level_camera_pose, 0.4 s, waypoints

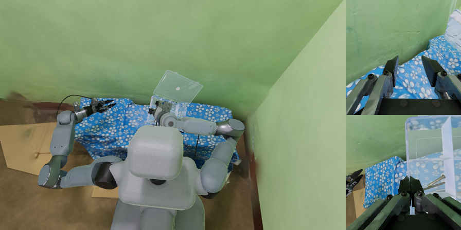R -125 973 595, -43 64 64, 84 54 3, 2. L -385 1012 668, 79 23 57, 61 -18 -77, 40. Camera 1235, 2 87 49, 100 -3 0
R469743399457564564584554503002 L404753417579523557561482423040

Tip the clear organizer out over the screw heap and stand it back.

R454736400448552568574567506000 L404753417579523557561482423041
